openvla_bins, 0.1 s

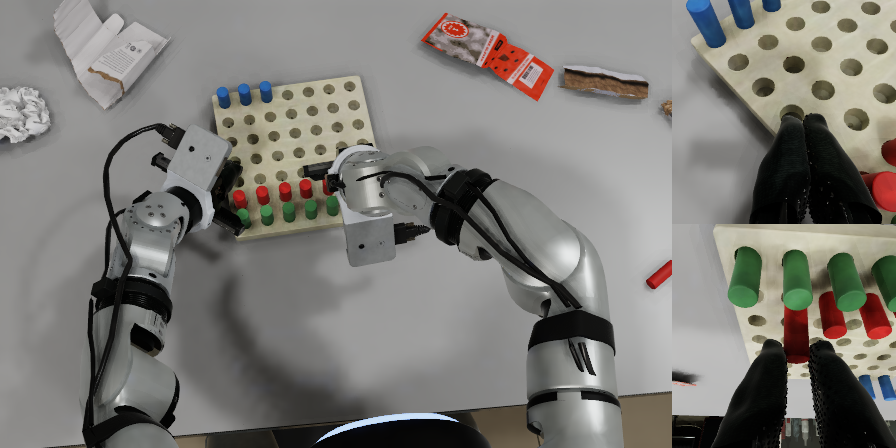R 16 -56 977, -9 -8 99, -98 18 -8, 12. L -122 -65 1021, 41 -45 79, 86 49 -16, 0. Camera 963, 0 -34 -94

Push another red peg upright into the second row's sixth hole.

128 128 129 128 128 128 0 128 128 128 128 128 128 0
